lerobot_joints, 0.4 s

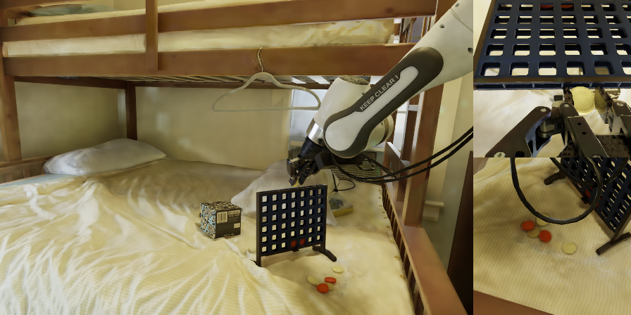R joints -7 13 -5 -122 -10 167 16, 682 -141 338, 51 -17 -84, 31 95 0, 30. Camera 189 596 572, 71 -68 -19, -69 -72 4
{"j1.pos": -7.2, "j2.pos": 12.7, "j3.pos": -4.8, "j4.pos": -122.2, "j5.pos": -10.3, "j6.pos": 166.6, "j7.pos": 16.4, "grip.pos": 34}

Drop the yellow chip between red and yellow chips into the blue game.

{"j1.pos": -6.8, "j2.pos": 13.6, "j3.pos": -5.4, "j4.pos": -120.9, "j5.pos": -11.1, "j6.pos": 166.2, "j7.pos": 17.2, "grip.pos": 1}
